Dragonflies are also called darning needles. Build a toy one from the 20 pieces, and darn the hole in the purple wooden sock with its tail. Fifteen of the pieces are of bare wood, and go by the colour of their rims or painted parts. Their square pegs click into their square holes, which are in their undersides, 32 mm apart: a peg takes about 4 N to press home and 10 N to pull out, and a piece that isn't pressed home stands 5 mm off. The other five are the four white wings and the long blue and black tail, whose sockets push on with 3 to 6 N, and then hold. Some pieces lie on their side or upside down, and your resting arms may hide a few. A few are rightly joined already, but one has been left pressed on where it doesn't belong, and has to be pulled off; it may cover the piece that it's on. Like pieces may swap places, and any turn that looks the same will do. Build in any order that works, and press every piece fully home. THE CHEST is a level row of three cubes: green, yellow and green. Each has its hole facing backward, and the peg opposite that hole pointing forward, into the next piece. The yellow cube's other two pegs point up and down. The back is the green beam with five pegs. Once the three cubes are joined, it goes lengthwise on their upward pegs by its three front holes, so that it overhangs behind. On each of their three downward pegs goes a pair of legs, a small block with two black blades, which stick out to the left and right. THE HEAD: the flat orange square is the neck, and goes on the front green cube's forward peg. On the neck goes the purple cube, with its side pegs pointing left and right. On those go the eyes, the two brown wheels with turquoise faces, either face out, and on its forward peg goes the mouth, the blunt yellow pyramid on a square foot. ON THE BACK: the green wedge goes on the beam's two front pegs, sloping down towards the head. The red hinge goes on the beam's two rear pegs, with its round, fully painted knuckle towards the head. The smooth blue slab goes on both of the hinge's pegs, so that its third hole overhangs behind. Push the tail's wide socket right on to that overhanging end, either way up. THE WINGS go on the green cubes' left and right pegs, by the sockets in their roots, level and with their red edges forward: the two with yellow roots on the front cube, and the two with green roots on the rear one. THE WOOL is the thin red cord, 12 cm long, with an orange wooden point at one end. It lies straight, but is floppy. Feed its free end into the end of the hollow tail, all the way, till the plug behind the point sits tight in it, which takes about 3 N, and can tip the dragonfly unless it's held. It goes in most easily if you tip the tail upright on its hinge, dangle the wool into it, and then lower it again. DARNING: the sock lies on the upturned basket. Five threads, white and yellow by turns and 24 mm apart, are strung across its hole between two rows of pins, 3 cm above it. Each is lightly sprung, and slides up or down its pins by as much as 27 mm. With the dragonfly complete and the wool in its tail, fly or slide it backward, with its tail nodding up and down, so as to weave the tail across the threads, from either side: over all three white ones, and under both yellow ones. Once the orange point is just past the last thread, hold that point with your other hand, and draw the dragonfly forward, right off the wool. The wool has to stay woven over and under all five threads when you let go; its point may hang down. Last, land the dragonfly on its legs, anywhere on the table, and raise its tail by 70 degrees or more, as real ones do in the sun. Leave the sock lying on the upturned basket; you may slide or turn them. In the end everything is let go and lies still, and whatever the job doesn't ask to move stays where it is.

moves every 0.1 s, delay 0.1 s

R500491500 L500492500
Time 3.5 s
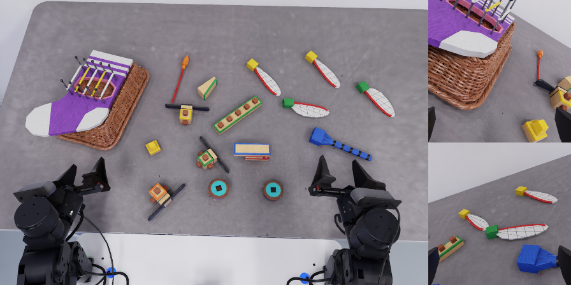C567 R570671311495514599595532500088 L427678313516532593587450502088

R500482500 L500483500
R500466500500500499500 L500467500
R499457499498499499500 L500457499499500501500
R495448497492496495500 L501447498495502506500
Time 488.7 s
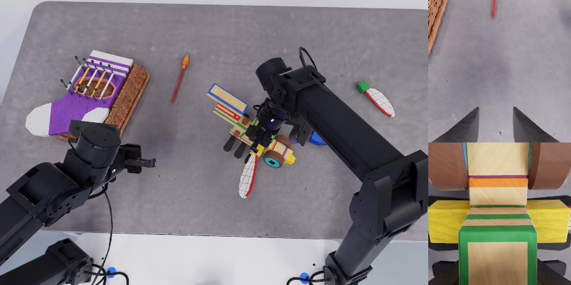C567 R527687329485599499454492411031 L451666317520582553597489480024

R521527484499501480490 L468502494488510512500
R517526490500501485490 L475501495491508509500
R514522498501501490490 L484500496494506506500
R511517501501500492490 L489499497497504504500
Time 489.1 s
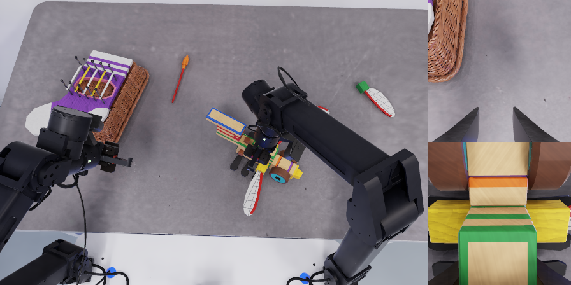C567 R529694325495600497453495412031 L442668316514590542597497474024

R510510502501500493490 L495498499499503502500
R510506501501500494490 L498497499
R510505500501500494490 L500497500
R511505500501500494490 L500497500
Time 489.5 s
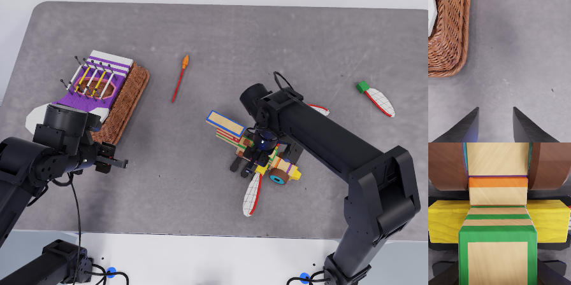C567 R529696325496600497453496412031 L441668315513591540596499471024

R511504500501500494490 L500497500
R510503500501500494490 L500497500
R510502501501500494490 L500497500
R510502501501500494490 L500497500
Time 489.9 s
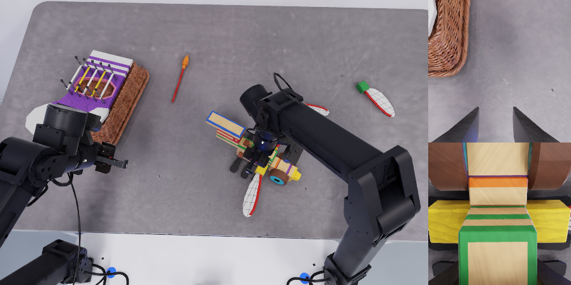C567 R529696325496600497453496412031 L442668315513590541596499471024

R511502501501500494490 L500498500
R511502501501500494490
R511502501501500494490
R511502501501500494490
R511502501501500494490
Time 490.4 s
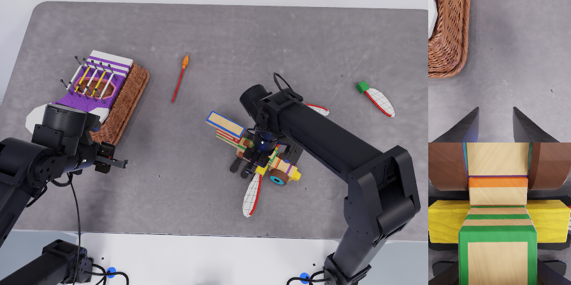C567 R529696326497600498452497412031 L442667315513590541596499471024

R508502500500500495490
R506502499499500497490
R503502499
R502502500
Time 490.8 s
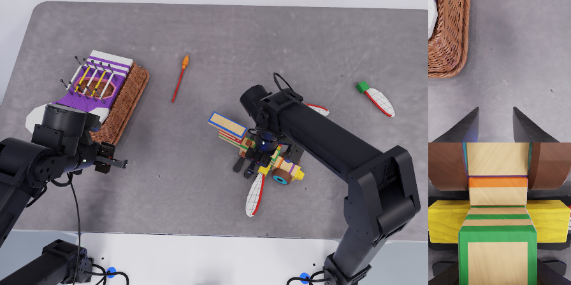C567 R531696326500600498452498412031 L442667315513590541596499471024

R502502500
R502501500
R502501500
R502501500
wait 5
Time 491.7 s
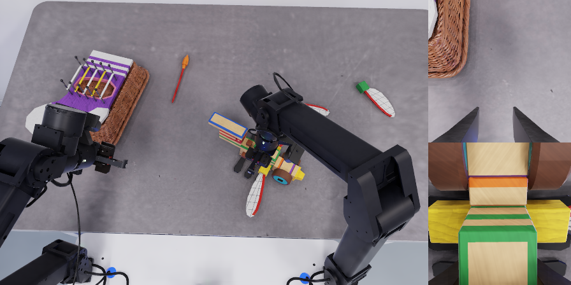C567 R531697326500600498452498412031 L442667315513590541596499471024

R501502500
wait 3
R500507500
R500509500
R499507500
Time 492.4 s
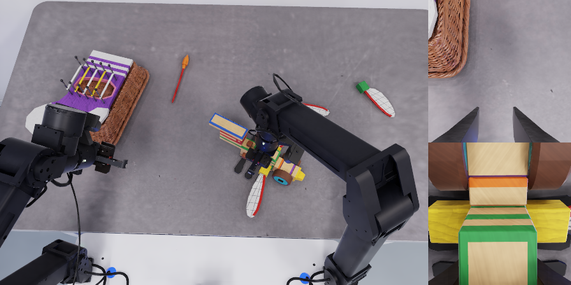C567 R532698325501600498452498412031 L442667315513590541596499471024

R500507500
R500506500
R500505500
R500505500
R500505500
R500500500
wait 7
R500501500500500500515
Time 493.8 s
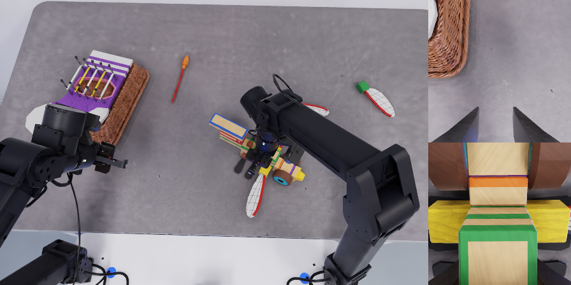C567 R532698325501600498452498412032 L442667315513590541596499471024

R500501500500500500515
R500500500500500500511
hold
hold
